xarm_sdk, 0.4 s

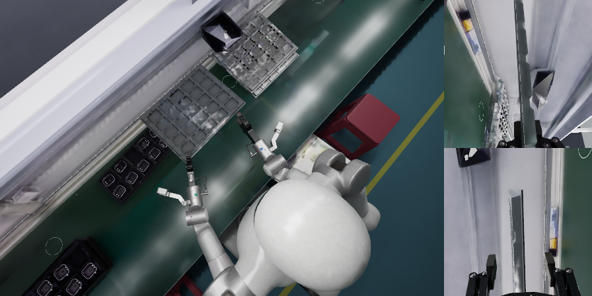R 376 -252 162, 97 -22 -4, -4 -1 -100, 52. L 421 20 160, 80 -60 0, 0 0 100, 12. Camera 169 75 1142, 17 -18 -97, -72 -69 0
right.set_servo_cartesian([375.7, -252.5, 161.5, -92.2, -0.9, -102.7])
right.set_gripper_position(629)
left.set_servo_cartesian([420.5, 19.5, 159.9, 89.7, 0.0, 53.4])
left.set_gripper_position(145)

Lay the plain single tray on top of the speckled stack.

right.set_servo_cartesian([377.5, -214.3, 160.4, -91.3, -0.4, -102.5])
right.set_gripper_position(615)
left.set_servo_cartesian([422.4, 3.1, 160.2, 89.8, 0.1, 53.4])
left.set_gripper_position(6)
